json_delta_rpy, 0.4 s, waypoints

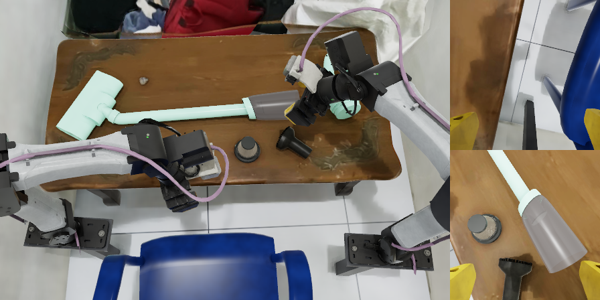R 310 -145 197, 23 57 -79, 93 -37 0, 79. L 107 109 133, 6 -15 -99, -93 -37 0, 85. Camera -167 -9 1015, 38 3 -92, 6 -100 0

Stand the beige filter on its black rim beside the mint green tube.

{"right": {"position": {"x": -6.6, "y": -59.3, "z": 13.2}, "rotation": {"roll": -2.7, "pitch": 1.7, "yaw": -8.0}, "grip": 0.92}, "left": {"position": {"x": 42.7, "y": -45.8, "z": -7.1}, "rotation": {"roll": -0.6, "pitch": -0.2, "yaw": 2.1}}}
